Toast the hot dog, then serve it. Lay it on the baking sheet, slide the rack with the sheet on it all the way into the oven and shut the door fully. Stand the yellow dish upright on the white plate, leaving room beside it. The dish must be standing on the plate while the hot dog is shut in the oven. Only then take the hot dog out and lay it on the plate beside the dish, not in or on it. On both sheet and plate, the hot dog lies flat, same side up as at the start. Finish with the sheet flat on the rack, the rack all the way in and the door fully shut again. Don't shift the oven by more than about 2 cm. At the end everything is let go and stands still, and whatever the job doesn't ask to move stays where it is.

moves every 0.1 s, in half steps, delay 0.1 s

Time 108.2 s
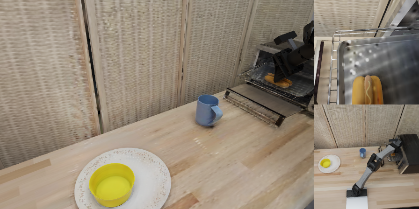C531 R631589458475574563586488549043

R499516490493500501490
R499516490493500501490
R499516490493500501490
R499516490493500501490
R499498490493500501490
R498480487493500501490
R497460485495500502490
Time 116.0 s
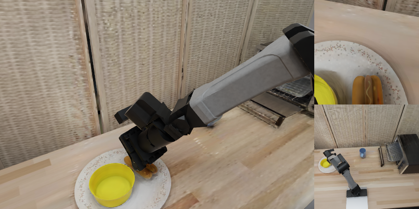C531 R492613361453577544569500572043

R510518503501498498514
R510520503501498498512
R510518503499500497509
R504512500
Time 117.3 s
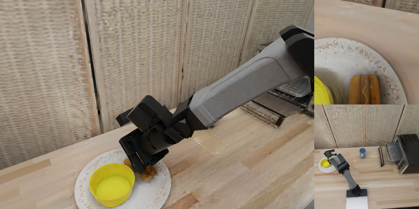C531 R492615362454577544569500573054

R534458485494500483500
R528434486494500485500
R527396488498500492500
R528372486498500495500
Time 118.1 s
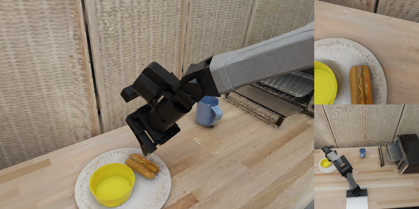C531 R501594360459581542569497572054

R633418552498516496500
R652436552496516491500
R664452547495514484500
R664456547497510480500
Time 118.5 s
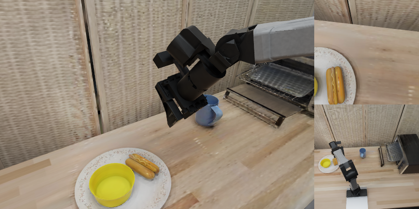C531 R520580371463580547577499564054

R665462554500506472500
R663466562503504467500
R663472574506502457493
R659468585510500450493
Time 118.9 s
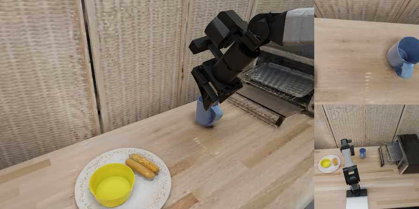C531 R546575383478584550583489555052

R652464602516498443487
R650470612518498432487
R649484619515498424493
R650488621516498419487
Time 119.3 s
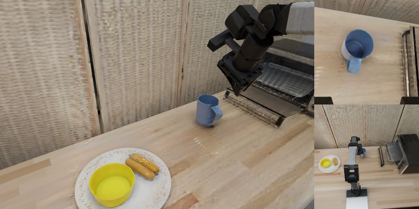C531 R569573399501584555578465552029

R644482627518498419487
R639474632521498418487
R631474629522502425494
R624478625521504429489
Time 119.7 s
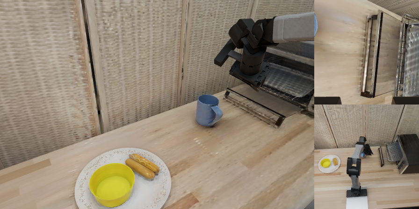C531 R591578416532576556559438551009

R598500603521504450500
R572520584519504470500
R543544554517504487496
R524564534511504497500
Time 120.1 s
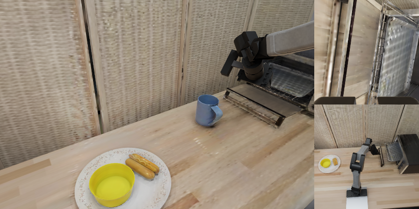C531 R607583430549564559544423546001

R515576522505500498500
R512578519503498499500
R525568521498496499500
R536560525494494499500
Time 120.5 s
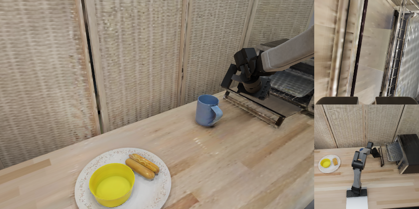C531 R609595432551564558543423546000

R550534533494494499500
R558516535492494498500
R559498542494494499500
R557484553
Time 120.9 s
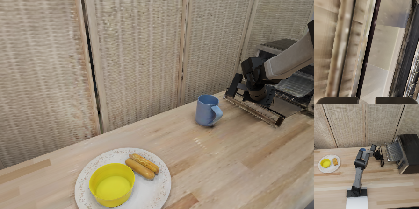C531 R619605434551567554543426552000

R557476558502494501500
R559478554
R562482553497496501500
R563482552496496500500
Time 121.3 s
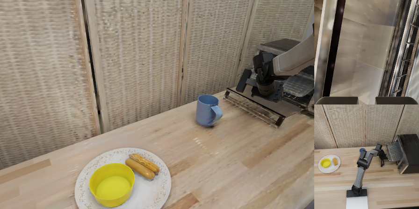C531 R629603441550567554543426552000

R567478552
R569476548
R571474549
R573470550501500498500
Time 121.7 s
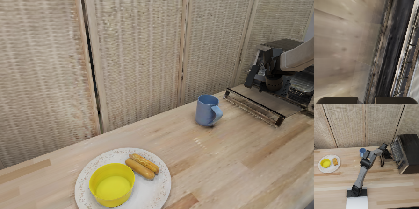C531 R639602448550569553544427553000

R564472545
R553476537504502498500
R538488526
R531496522
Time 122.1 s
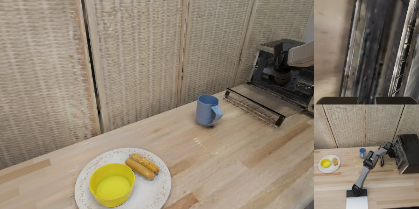C531 R649598455551567554544426550000

R531494522
R536490522
R536484525503502499500
R540478527506504497500
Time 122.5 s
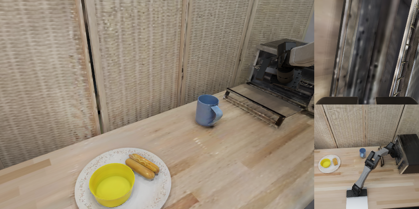C531 R654599458551567554544426551000

R516476509511510497500
R490474490515514497500
R444490441507522504531
R407500397498530508531
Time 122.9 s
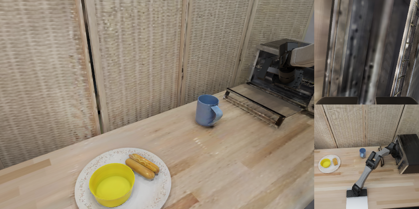C531 R656599459552566554545425548000

R366490371488534514525
R347476363484540516500
R351468365485542519500
R362472362483544518500
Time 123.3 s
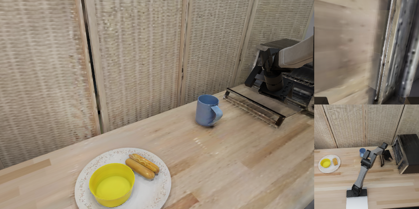C531 R635604440553575539557434549031

R373478380487538515500
R376478402492532514500
R399492447503518511500
R423502486512508507500
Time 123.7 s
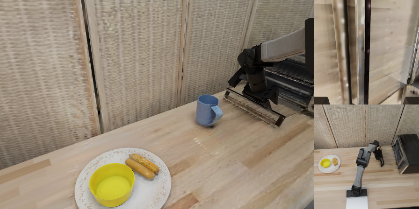C531 R613604426550582527569443545030

R460518510516502504500
R482532520517498503500
R496544507507498499500
R499550493498498496500
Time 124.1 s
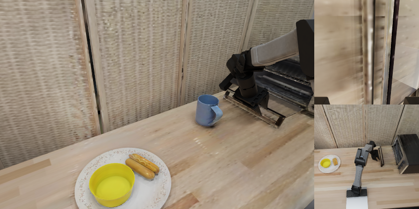C531 R606608424548583529570444544030

R498534495
R499520497
R501506503
R502498505
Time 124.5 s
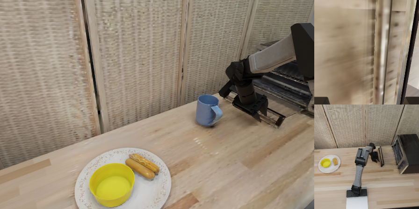C531 R606614422548583527570444545030

R502498505
hold
hold
hold
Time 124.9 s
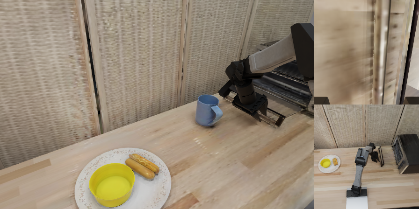C531 R606614423548583528570444545030

R507500504
R514500508
R520502514
R524504518
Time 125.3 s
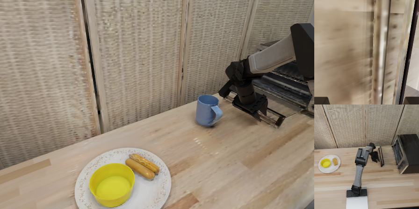C531 R607614423549583528569444546030

R528502523
R526500526
R519502527
R515506527
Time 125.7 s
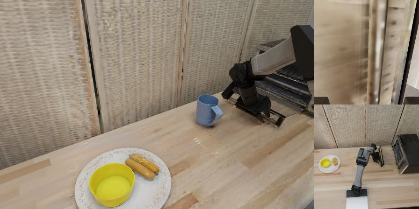C531 R611616424550582527568444546030

R510510524
R509512521
R507508520504500505493
R509510521504502505493
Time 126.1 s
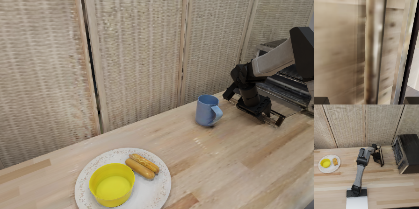C531 R612617426550582527568443547029

R508510518504502505500
R500510512
R497508510
R497508510
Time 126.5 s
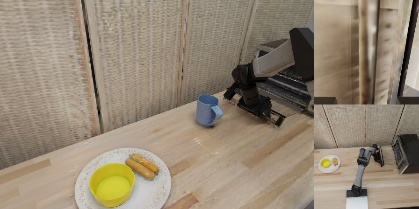C531 R614618427551581528568442545022

R497508510
R497508510
R497506510
R498506508
R499506506
R499506506
